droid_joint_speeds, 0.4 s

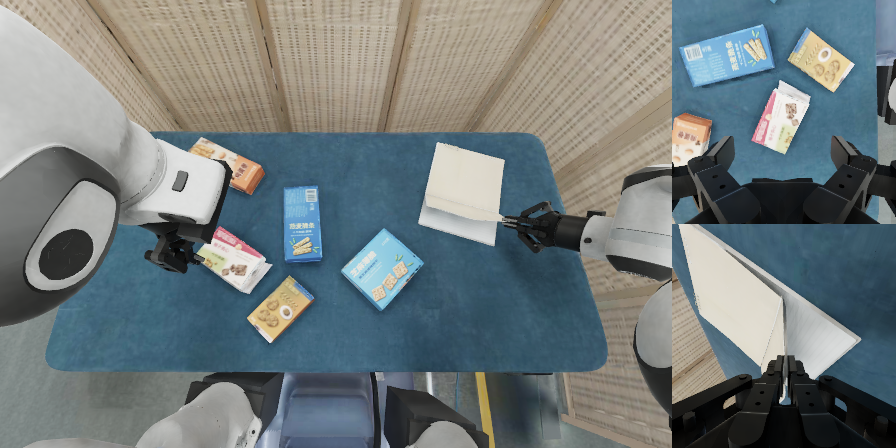R joints 6 30 -34 -124 80 118 -59, 546 -380 85, 39 59 -71, -82 -13 -56, 4. L joints 0 -41 0 -153 0 113 45, 336 252 329, 3 1 -100, -100 0 -3, 85. Camera 222 27 748, 35 5 -94, 15 -99 0

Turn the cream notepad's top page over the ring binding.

[0.06, -0.02, -0.15, 0.23, -0.66, -0.30, 0.67, 1.00, 0.00, 0.00, 0.00, 0.00, 0.00, 0.00, 0.00, 0.00]
